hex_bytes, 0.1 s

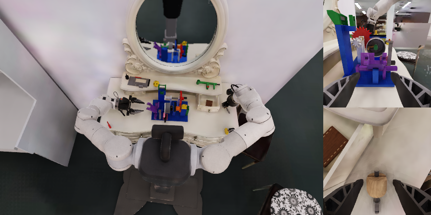R 477 1207 657, -13 97 22, 88 1 47, 55. L -128 1157 615, 98 17 -7, -7 -1 -100, 56. Camera 1242, 1 88 47, 100 -1 0

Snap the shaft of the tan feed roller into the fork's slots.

7FE80081980080080051380080080080080080051C
